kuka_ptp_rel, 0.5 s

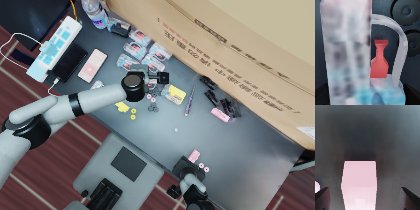R joints -52 62 -79 -110 -74 -24 -42, 376 -191 30, 29 0 -96, -1 100 0, 53. L joints -45 17 -51 -69 -9 67 -57, 522 153 24, 1 0 -100, -81 -58 -1, 57. Camera 441 -2 834, 6 6 -100, 59 -81 -1

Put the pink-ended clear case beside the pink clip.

R: PTP_REL {A1 -1.53, A2 -5.36, A3 10.63, A4 15.57, A5 34.96, A6 -16.52, A7 -1.14}
R: GRIP(74.2)
L: PTP_REL {A1 -1.85, A2 2.21, A3 -0.64, A4 -4.07, A5 1.57, A6 2.12, A7 -1.41}
L: GRIP(44.1)
